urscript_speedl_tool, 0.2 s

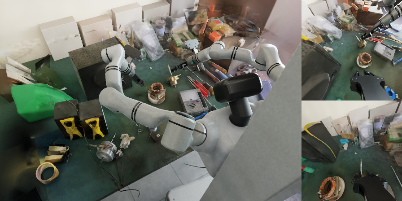R 145 918 966, -54 76 36, 76 26 60, 26. L -59 859 804, 30 89 35, 78 -1 -63, 27. Camera 1015, 0 78 62, 100 0 0

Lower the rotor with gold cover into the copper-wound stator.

speedl(in_tool([0.000, 0.000, 0.000, 0.00, 0.00, 0.00]), a=5) # right
rq_move(150) # right
speedl(in_tool([-0.016, -0.009, -0.014, -0.04, 0.02, 0.13]), a=5) # left
rq_move(144) # left
